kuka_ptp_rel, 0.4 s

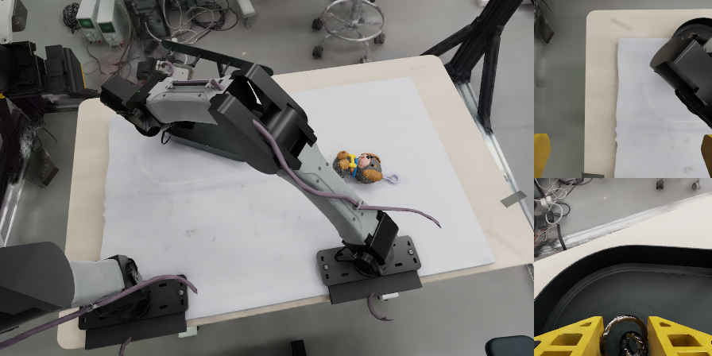R joints 50 140 110 -42 48 66, 427 97 44, 71 -31 -64, -40 -92 0, 26. L joints 12 77 98 -84 6 11, 274 273 309, 47 1 -88, 0 -100 -1, 94. Camera -124 -2 696, 44 -8 -89, -17 -99 0

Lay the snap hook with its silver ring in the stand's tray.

R: PTP_REL {A1 -1.33, A2 0.22, A3 -0.26, A4 0.86, A5 -1.82, A6 -1.19}
R: GRIP(14.2)
